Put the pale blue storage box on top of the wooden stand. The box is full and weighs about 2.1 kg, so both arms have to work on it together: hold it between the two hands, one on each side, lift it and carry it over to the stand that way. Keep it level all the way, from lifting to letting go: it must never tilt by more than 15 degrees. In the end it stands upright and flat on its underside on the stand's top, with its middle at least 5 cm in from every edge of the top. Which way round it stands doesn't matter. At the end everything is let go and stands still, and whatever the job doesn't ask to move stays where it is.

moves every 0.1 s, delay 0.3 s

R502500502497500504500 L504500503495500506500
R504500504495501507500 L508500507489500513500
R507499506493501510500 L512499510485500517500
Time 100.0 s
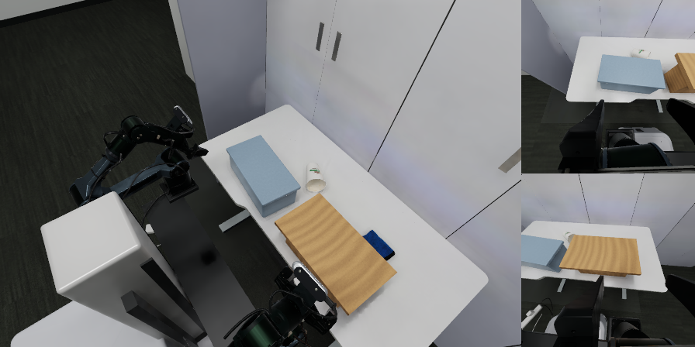C553 R540676297559563551566499425100 L453679417558570541559499419100

R508498507493501511500 L515497513485500517500
R509498511493501513500 L519497517485500517500
R510498513493502514500 L523498520485499517500
R512498519494501515500 L528499525485500514500
R512498523495499516500 L532499527486500512500
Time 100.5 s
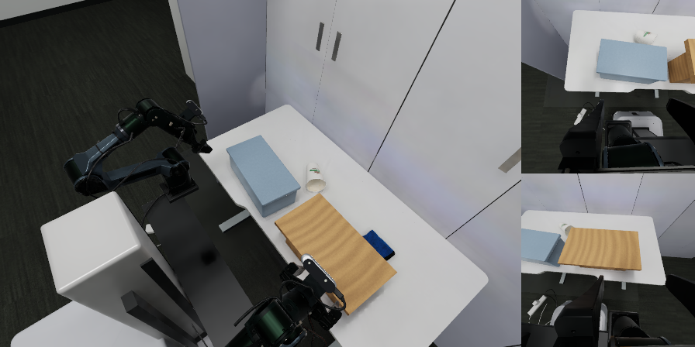C553 R542677298551573544565500424100 L456679420542586528559497419100

R511498522496498513500 L528499524489500508500
R510500526497497513500 L529500525490501504500
R508501531498497514500 L531502527490501501500
R507502533499497514500 L531502526491501500500
R505503538500497514500 L530504526492502497500
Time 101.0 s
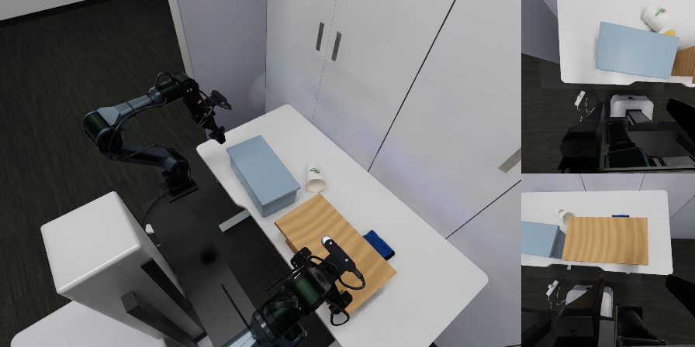C553 R546678305533587536565507424100 L466679429523597510560494421100

R502505542500496515500 L528506526492503495500
R501505542500496515500 L526505525492503493500
R498507543501497514500 L524506522493503491500
R495508544501497514500 L521507520494503490500
R493508546501497514500 L519507520494503489500
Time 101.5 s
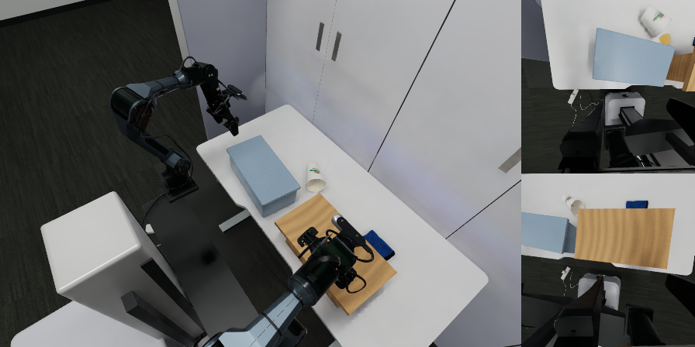C553 R548680319512593534567518427100 L477682440523597496559483421100

R495505534501499510500 L515504515496502491500
R494506534501499509500 L513505513497502491500
R492508537501499510500 L511506512497501490500
R490510542501499512500 L512508514496502488500
R493507532502500509500 L509507510497501491500
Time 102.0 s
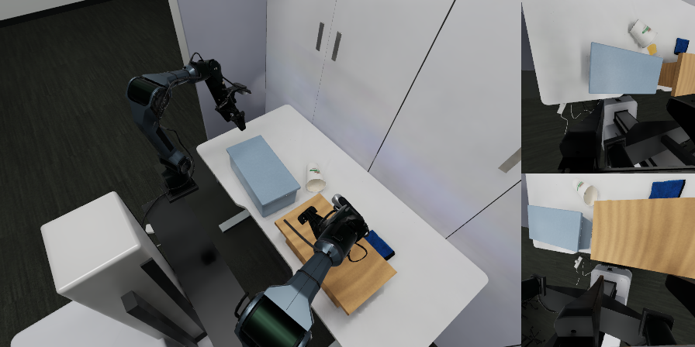C553 R545684334493594533565529430100 L483685448533593487554470421100

R491507533502500508500 L508509508497501491500
R489508537501500509500 L506510508497500490500
R487510542501500510500 L506512509496500489500
R491508532501501508500 L505509506497500491500
R490508531501501507500 L505510505497499491500
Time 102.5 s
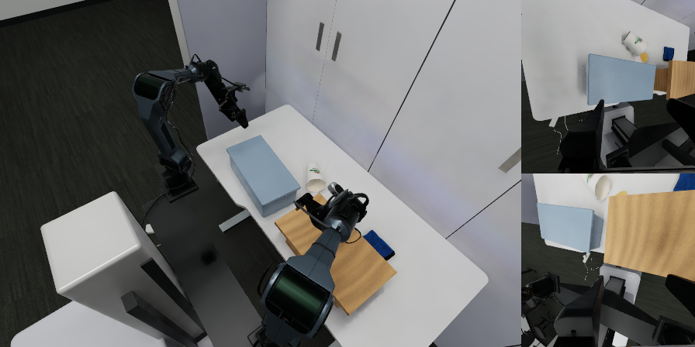C553 R542688348480592533562538432100 L487688452545588483548461422100

R488509535501501508500 L504511506498498491500
R486512541501501509500 L504513507497498490500
R490509531501501507500 L503510505498498492500
R489509531501502507500 L503510505498498492500
R488510534501502507500 L503512505498498492500
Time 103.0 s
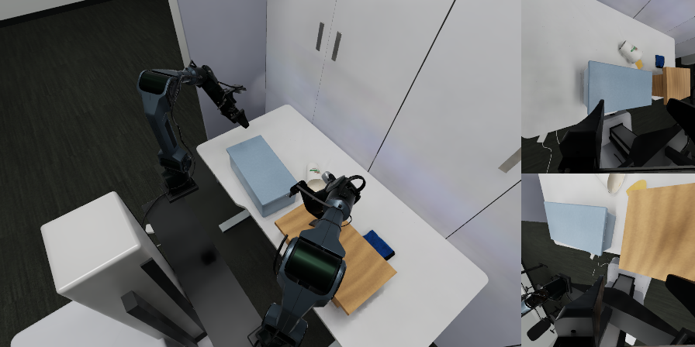C553 R537692361469590532558544432100 L488692456555581482544453424100

R485513540501503508500 L502515506498497491500
R489510531501502506500 L502511504498498493500
R489510531501503506500 L503511505498498493500
R488512534501503507500 L503513506498498493500
R487514537502503507500 L503515507498497493500
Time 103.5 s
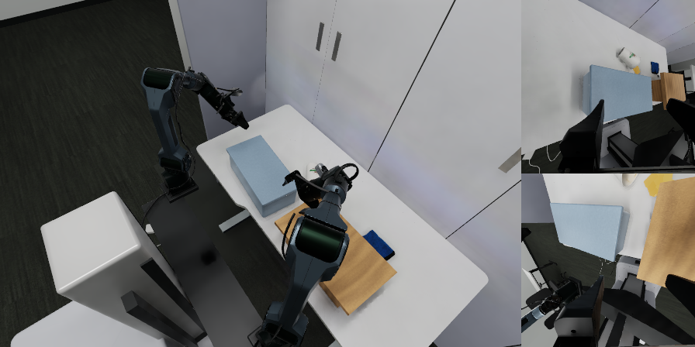C553 R532698375461586533552550430100 L488697458564575483542448426100

R489511530501503506500 L503512505498497495500
R492510526501502505500 L504511505498498496500
R493508523501502504500 L505511505497499497500
R494508521501502504500 L505510505497500498500
R495507518501502503500 L504508505
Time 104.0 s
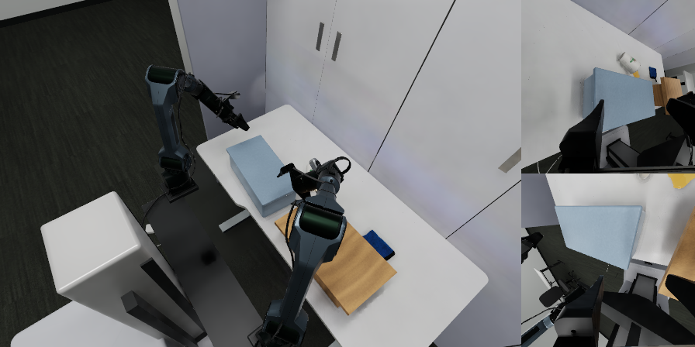C553 R528703386456583534546554429100 L488702461569570484540444427100

R496506516501502503500 L504505506
R496504513501502503500 L504504505499500497500
R496503512501502502500 L505503505
R497503511 L505503504
R497503511501501502500 L504502504
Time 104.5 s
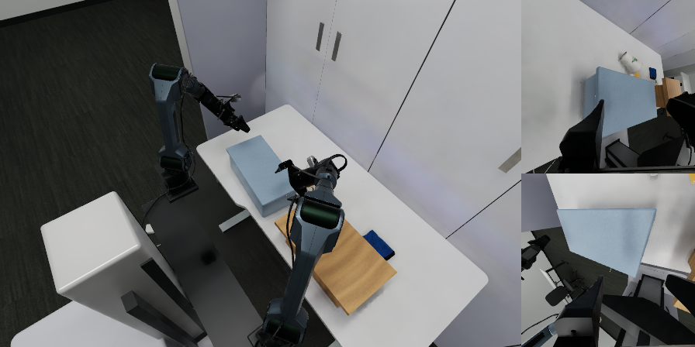C553 R526707394453581536542556429100 L489706462570569482540441429100

R497503511 L504502504
R497502508 L504501504
R497500505 L504500503
R498499504 L503499503
R499499503 L503499502
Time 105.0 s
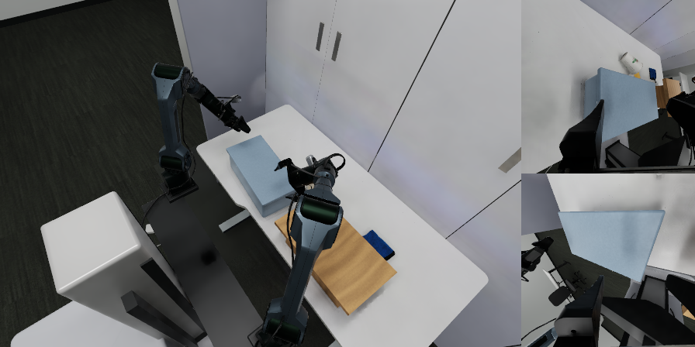C553 R525709397452580537540557428100 L490708463570568481539441430100

R499499503 L503499502
R499499503 L503499502
R499499502 L502499501
hold
hold
hold
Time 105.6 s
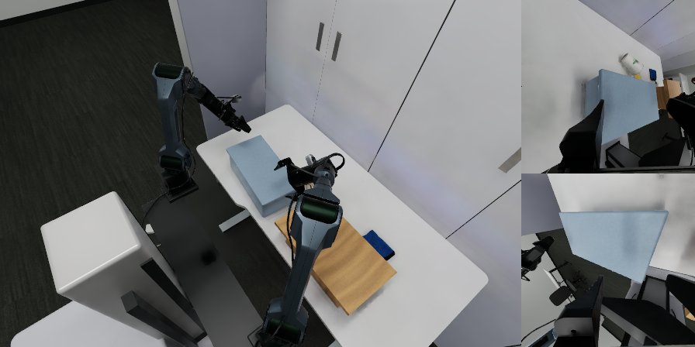C553 R525709398452579537540557428100 L490708464571568482539440430100

hold
R496512505501500502500 L502510497499499497500
R493524509503500503500 L503522494499497495500
R493532510503499502500 L503531492499497496500
R495534507 L501535493500497498500
R496532503 L501532494
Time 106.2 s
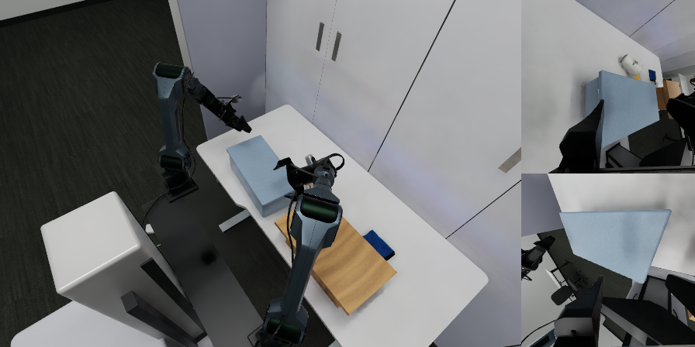C553 R524711399451578538538558428100 L491710464573566482538439430100

R497529501 L501529493
R496523502 L502524491
R495519504 L504520489
R495512505 L504513487
R496505507 L504507486
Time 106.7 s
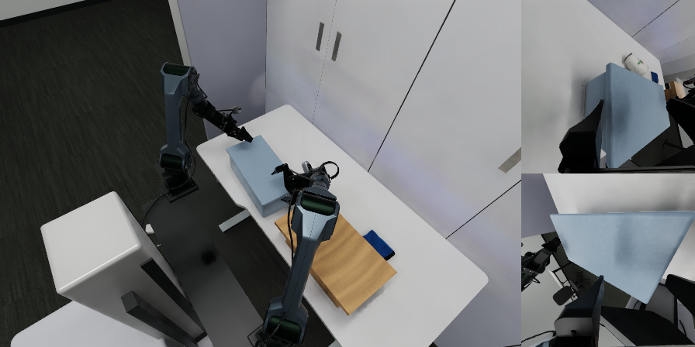C553 R523723403450577540537561430100 L492722462576563484538438432100

R495496510502499500500 L505503480497503500500
R493490512504499500500 L506501474495505499500
R491487512504499500500 L506500470494506499500
R489484515506499500500 L508499464492508498500
R489474518508499500500 L510492467493508496500
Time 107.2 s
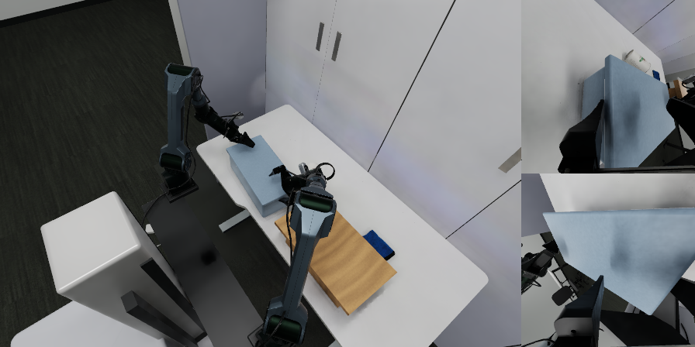C553 R521727405450577540537561430100 L494725458576563484538438431100

R489465520510499500500 L511486470494508494500
R488457522511498500500 L513481471494508493500
R489448524513499500500 L515476473495508491500
R489440526514499500500 L516471474496508490500
R489433528516499501500 L516468474496509489500
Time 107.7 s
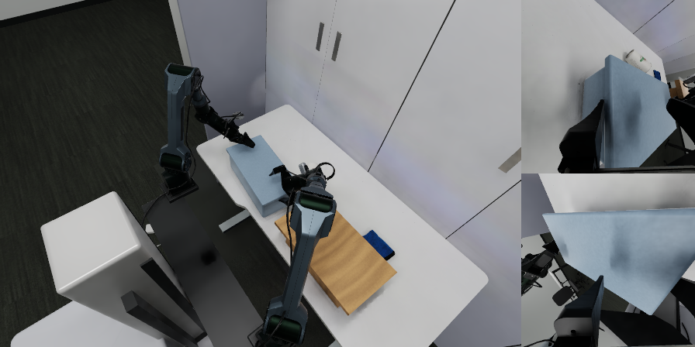C553 R521727405450577539537560429100 L494725458575564485538439431100

R488431526516499501500 L516463473496509489500
R488430524515499501500 L517458471495510489500
R488432523514499501500 L516462470495510489500
R488427522514499501500 L516459468494511489500
R488431522514499502500 L516463468494511489500
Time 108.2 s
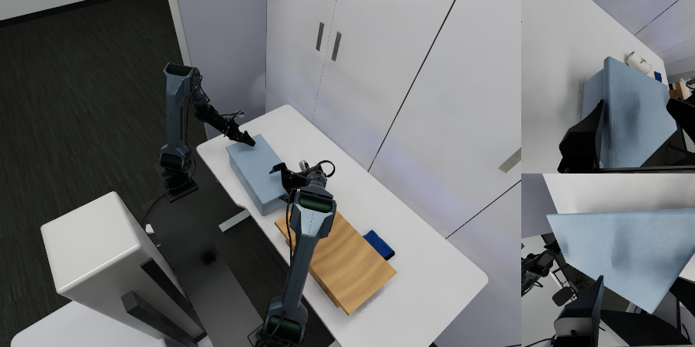C553 R521725406451577540538561430100 L494723459575565487540440431100

R487426521514500502500 L516458468494511489500
R488430522514500502500 L516462468494512488500
R488434522514500501500 L516466468494512488500
R488438522514500501500 L517470469495512488500
R488440523514500502500 L517471469495511488500
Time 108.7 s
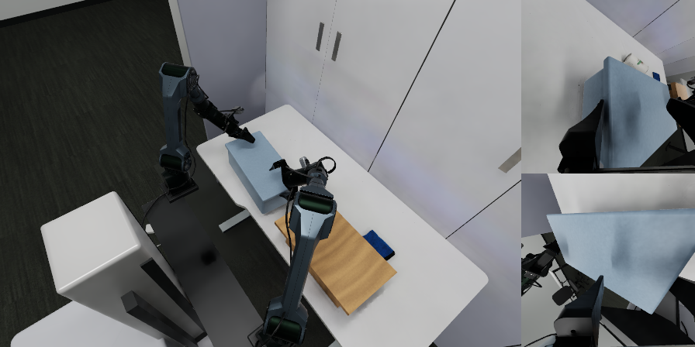C553 R521720406451577540538561430100 L494718459574566487541440431100

R488441523515500502500 L517471470495511488500
R488441523515500502500 L517471470495511488500
R488441523514500502500 L517471470495511488500
R488441523514500502500 L517471470495511488500
R488431522515501501500 L516461469495511489500
R488431522515501501500 L516461469495512489500
R487433522515501502500 L516464469494512489500
R487427521515501501500 L516459469494512489500
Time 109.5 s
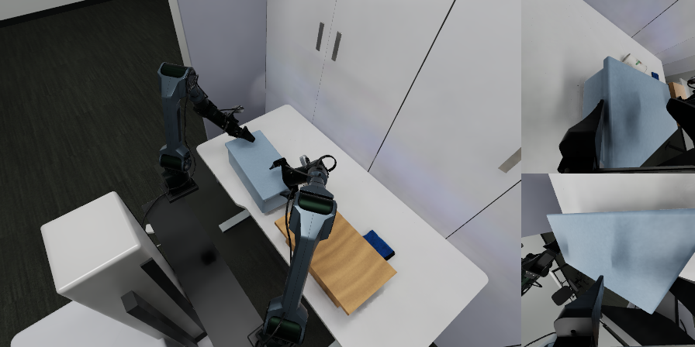C553 R521718406451577540539560430100 L494717459574565487540440431100

R487431521514501501500 L516461469494512490500
R487433522514501501500 L516464468494512489500
R488424521515501501500 L516456469495512490500
R487428520515501501500 L516458469495512490500
R487432520515501501500 L516462469495512490500
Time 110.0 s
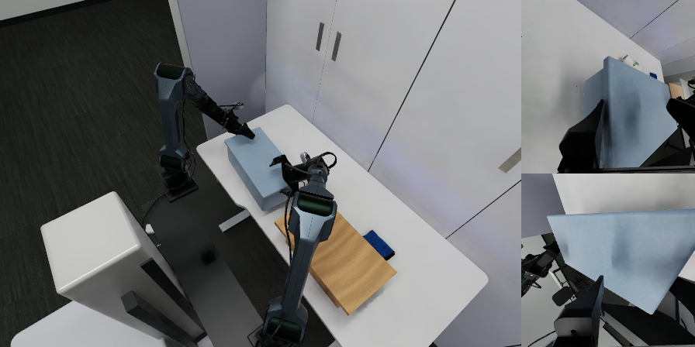C553 R521714406452578540538560430100 L494712459574566487541440431100

R487424520515501501500 L516456469495512490500
R487428520515501501500 L515460469495512490500
R487431520515501501500 L515464469495512490500
R488422518516502500500 L516454468495513491500
R488425519516502501500 L516457468495512491500
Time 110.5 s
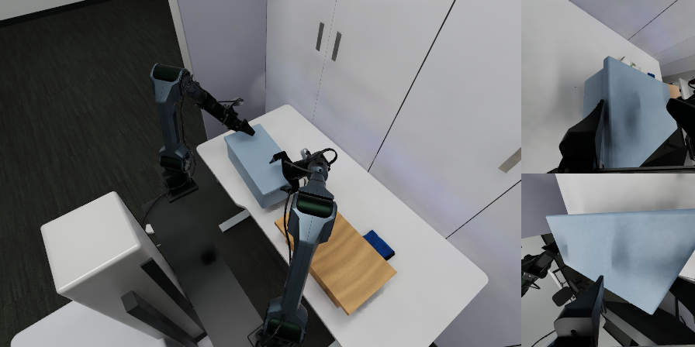C553 R521709406452578540539560430100 L494707459574566487541441431100

R488429519516501501500 L515462469495512491500
R489421518516502500500 L515454468495512492500
R489426518516502501500 L515458468495512492500
R488430518516501501500 L515463468495512492500
R490421515517502500500 L516455466496512492500
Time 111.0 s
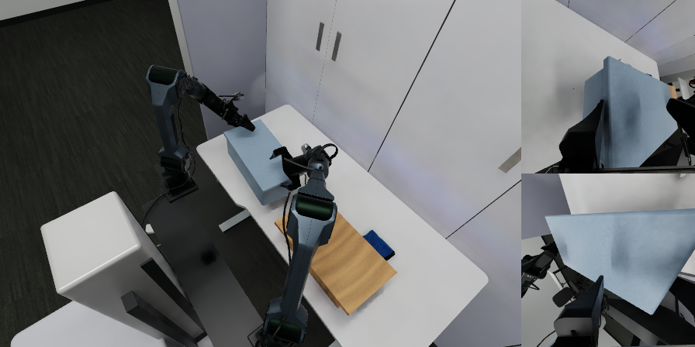C553 R521703406453579540539559429100 L494701459574566486540441430100

R490426515516502500500 L516459466495512492500
R489430516517502501500 L515463466495512492500
R490422514517502500500 L516454465496512493500
R490426515517502500500 L515458466496512493500
R490430516517502500500 L514463467495511492500
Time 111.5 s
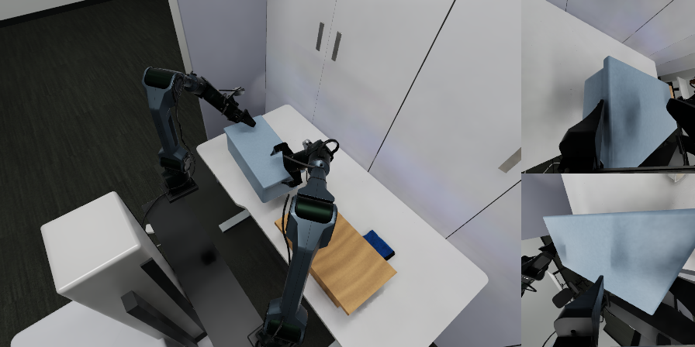C553 R522696405455580540539558429100 L495694458573567486540441430100

R493424511518503500500 L517456462496512493500
R492428512518503500500 L516460463496511493500
R495420507518504499500 L519451459496512493500
R494426509517503500500 L517457461495512493500
R499427502517504500500 L521455453495512494500
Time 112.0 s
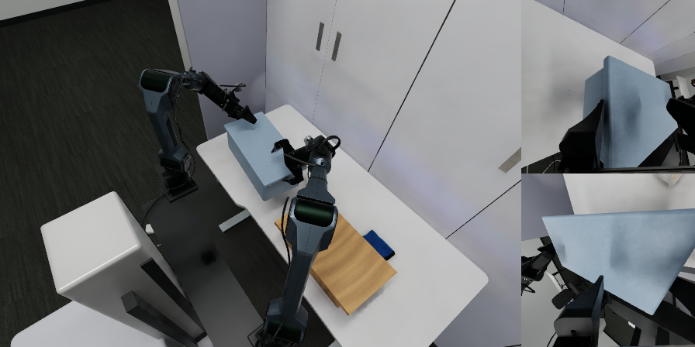C553 R522691403456580540539558428100 L496688456572568485540442429100

R504427495517504499500 L525452446496512494500
R502433499517504499500 L522457450496512494500
R505438495517504498500 L525461446496512493500
R508444490517505498500 L528465442496512494500
R504448496517504499500 L524468449496511494500
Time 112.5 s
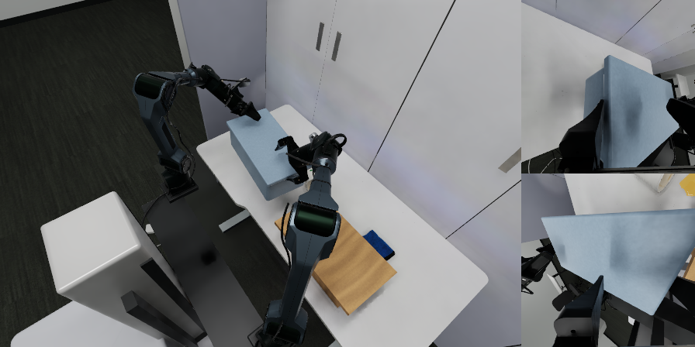C553 R526682397459581541539556427100 L500680451571569484539443428100

R507452495517504498500 L525470446495510494500
R510455492517504497500 L527472443496509493500
R506455498518503498500 L523473450496509493500
R508456496518503497500 L524473448496508493500
R510457493517504497500 L526472445496508493500
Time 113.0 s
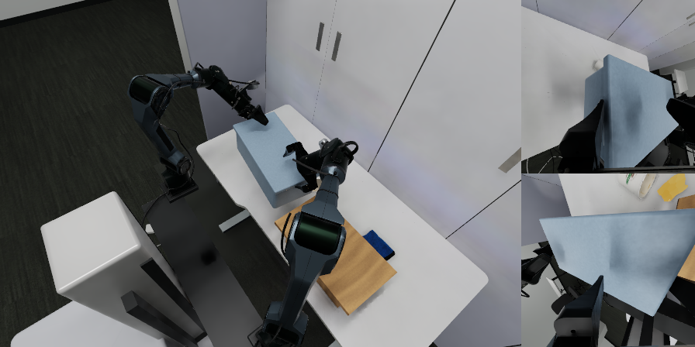C553 R532679387462583541537554425100 L508677441569570481536443426100

R506457499517503498500 L522472452496508493500
R508458496517503497500 L523471450496508493500
R510460492517503497500 L525470446496507493500
R506460498517503498500 L521470452496507493500
R508461496516503497500 L523468451496507492500
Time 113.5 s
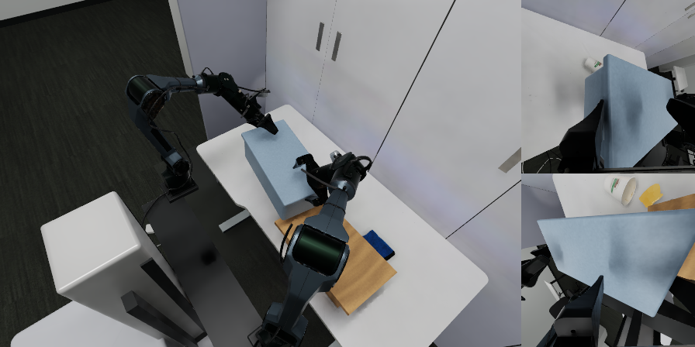C553 R538680376465584542536553424100 L515677430568570479535444425100

R509462493515503497500 L526466449497507492500
R506462499515503498500 L523466455498507492500
R507464496515503498500 L525465452497506492500
R509466492514503498500 L528464449497506491500
R506466498514502498500 L524465455497506491500
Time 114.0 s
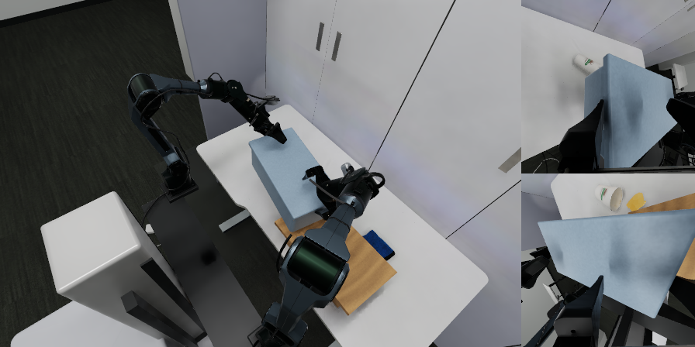C553 R545680364469585543536553423100 L522677419567571477534444424100

R507467496514502498500 L526464453497506490500
R509469492514502497500 L529462451497506490500
R505469498514502498500 L525461457497505489500
R505475498513501498500 L525466456497505489500
R505482497512501499500 L527470455497505488500
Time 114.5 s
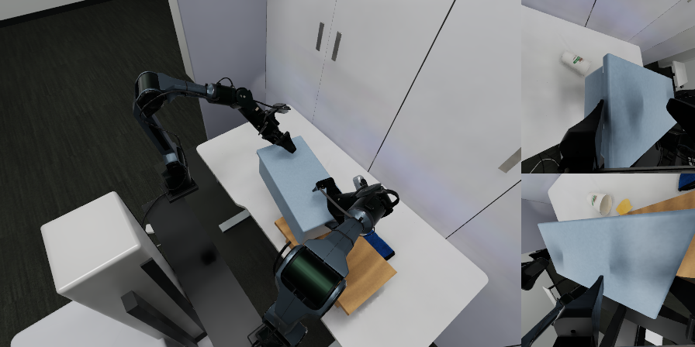C553 R551680354471585544534552422100 L530677408565572475533444424100

R506487494512501499500 L530472452498505488500
R506489494512501499500 L531472451498505488500
R506489495511501498500 L528472450497506490500
R506489496511501498500 L526473449497506491500
R507486500509504491500 L524470451496505491500
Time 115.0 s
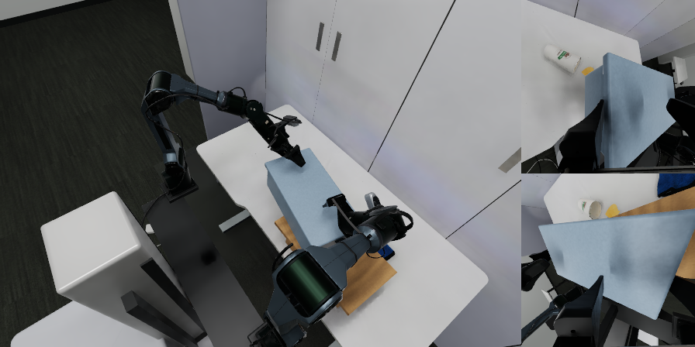C553 R558684342473586544533551421100 L536682397563573473531444423100

R508488501507507486500 L523467451496505492500
R506488504506508483500 L520465453495505492500
R506488505506508484500 L518463454495505492500
R501490508506505491500 L512471463495504494500
R495492510505502497500 L507478470496503495500
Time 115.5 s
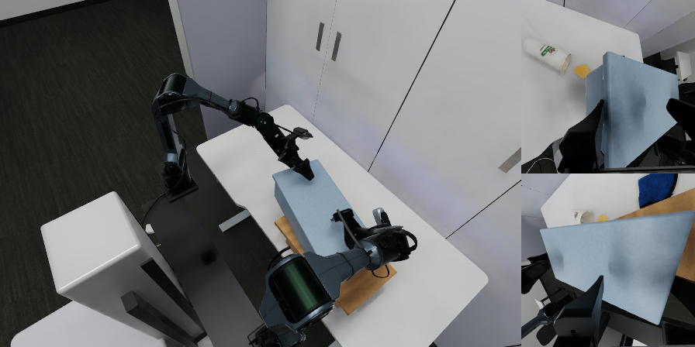C553 R563687334485588545534548419100 L543686389560575471531446422100

R492493511505500500500 L504483475496503496500
R491494511505499501500 L503484476496503496500
R492496510504499501500 L503487478497502497500
R492497509504500502500 L502490479497502497500
R493498508503500502500 L502492480497502498500
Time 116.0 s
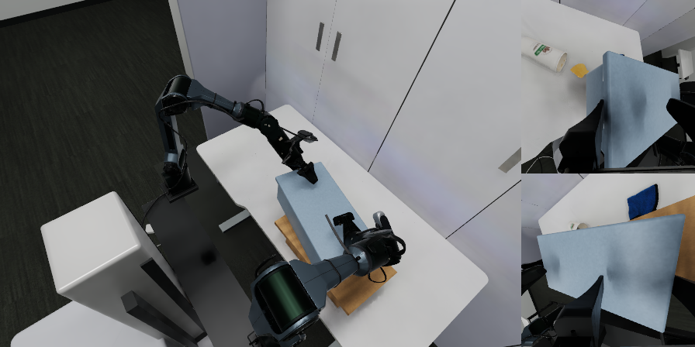C553 R565688332497589545534544417100 L544686386558576471531446421100

R493499507503500502500 L501494482497502498500
R493500506502500502500 L501496483497502499500
R493502505 L500498485
R493502504 L500499485497501500500
R493502504 L500498485
R493501504 L500497485
R493500504 L500497485
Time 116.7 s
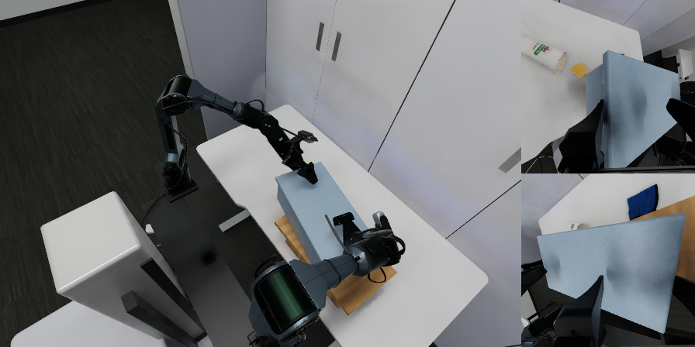C553 R565688332497589545534544417100 L544686386558576471531446422100

R493500504 L500498485
R493500504 L500497485
R494500504 L500497485
R494500503 L500498485
R494500503 L500498485
R498502495500500501500 L498499496499500499500
R503503486499501500500 L496502508500499500500
R507498479 L493497515
R510493474 L490493520
R507494478 L493490517
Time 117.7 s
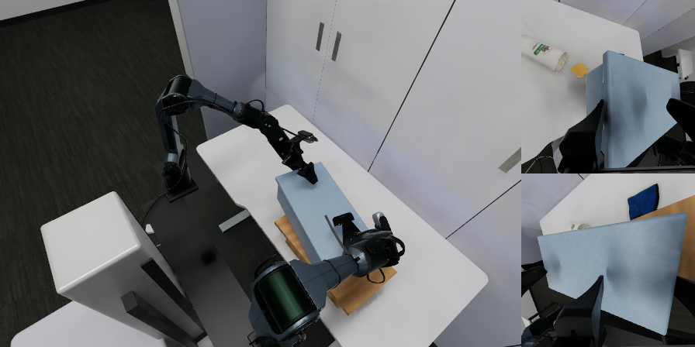C553 R565689332497589546533545417100 L544686386558576470531446422100

R507479481 L494476516
R508464481 L494463516
R506470484 L496467513
R503485487497499499500 L499478509501499497500
R501497489497499499500 L500490505
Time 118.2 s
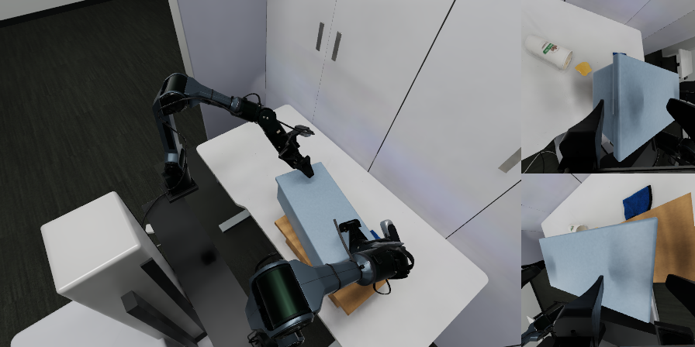C553 R568685326496588548531546417100 L541683391556577469532445423100

R502500490497500499500 L500495504
R503500491497500499500 L500495504
R503500491497500498500 L501495504
R503500493497500498500 L501496503
R502500495 L501498503
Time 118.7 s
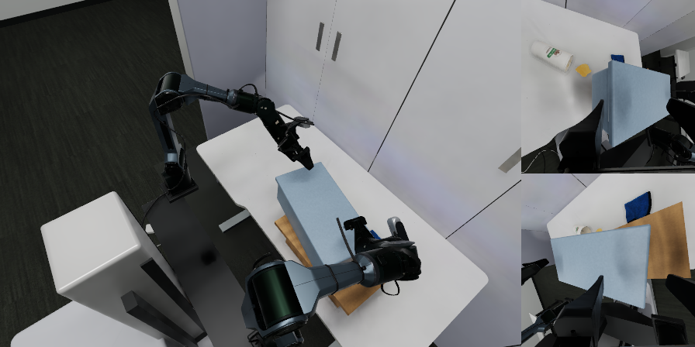C553 R568679325496587549532547418100 L541677393557576469531445423100

R501500498 L501499502
L501500502
hold
hold
hold
